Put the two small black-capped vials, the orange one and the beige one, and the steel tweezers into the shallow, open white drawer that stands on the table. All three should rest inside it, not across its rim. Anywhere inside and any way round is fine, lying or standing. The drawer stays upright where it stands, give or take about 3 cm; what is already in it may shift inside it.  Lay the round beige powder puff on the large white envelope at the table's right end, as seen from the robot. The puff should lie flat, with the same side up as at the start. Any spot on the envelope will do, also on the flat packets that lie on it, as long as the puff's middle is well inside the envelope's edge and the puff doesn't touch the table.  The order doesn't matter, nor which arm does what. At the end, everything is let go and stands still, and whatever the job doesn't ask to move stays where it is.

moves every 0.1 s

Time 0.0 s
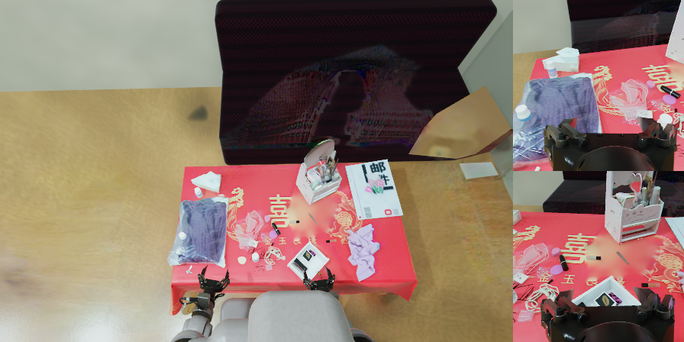C561 R556835313489558581599499514088e584759170 L451832313512556582599502484088e424758168

R501505509499498499495
R503510519497497499500
R505512529496495499491
R506513532496495498494
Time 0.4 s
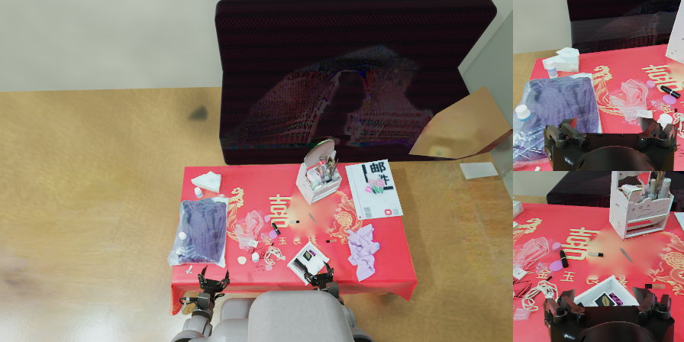C561 R557840320485563577598499519081e587765178 L451832313512556582599502484088e424758168

R507514533497495497490
R505515532496495498493e519520539
R505516532496494498490e521517542
R505515533496494498493
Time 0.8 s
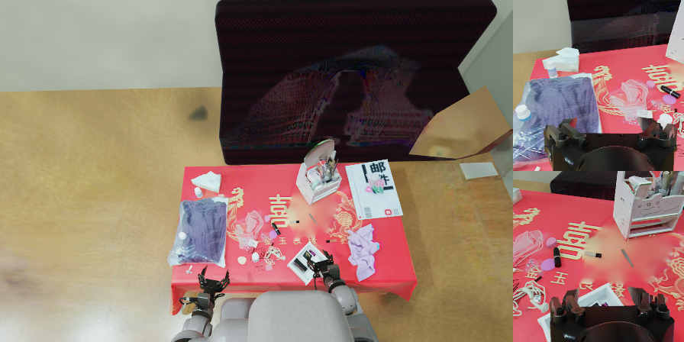C561 R560846333481567571596498527070e595773193 L451832313512556582599502484088e424758168

R505517531495495498490
R505516532496495498493
R506516532496495498490
R506517531495494498493e518504546
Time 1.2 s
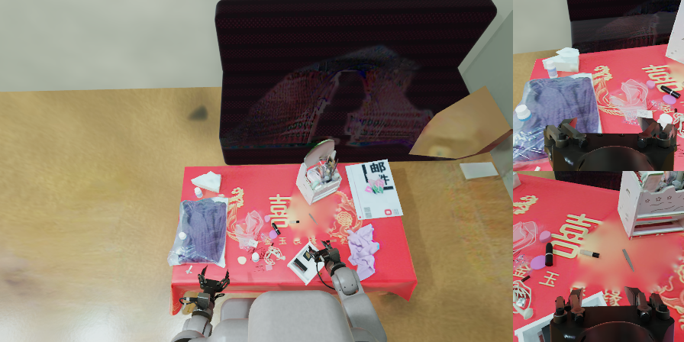C561 R562853345477573565594498535059e600778209 L451832313512556582599502484088e424758168

R506516532495494498490e518501548
R507517532496495498493
R505517531496495498490
R507517531495495497493
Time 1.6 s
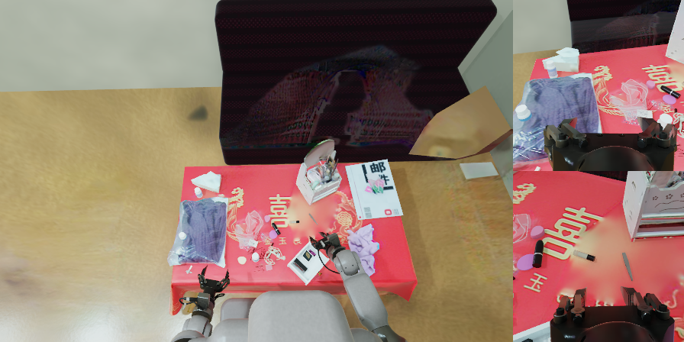C561 R564860357474577558590499543048e605779227 L451832313512556582599502484088e424758168

R508516533495495497490e508496548
R508517532495495498493e507493549
R508516529496495498490
R507513524497496498493
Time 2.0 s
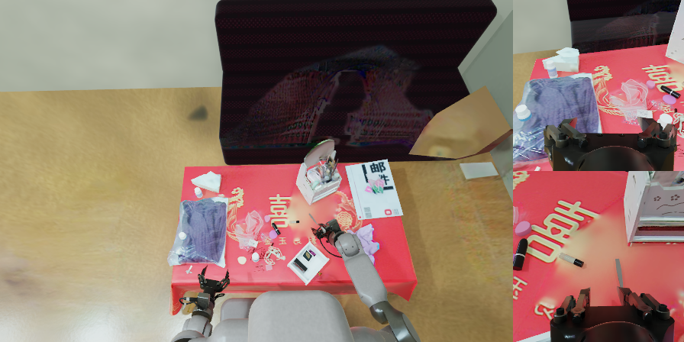C561 R566866369472581551587499549037e607778245 L451832313512556582599502484088e424758168

R505510520497497498495
R502506512
R502505510499499500494
R502506509498498500494
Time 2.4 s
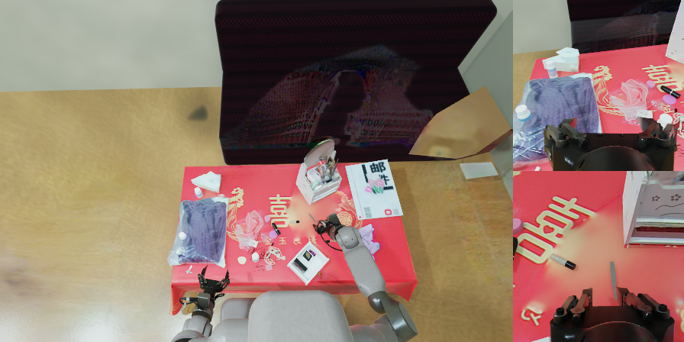C561 R568869373471583547585500552031e606777252 L451832313512556582599502484088e424758168

R502504511e502493518
R501503510500499499500e502493515
R503504507499498498500
R502503507
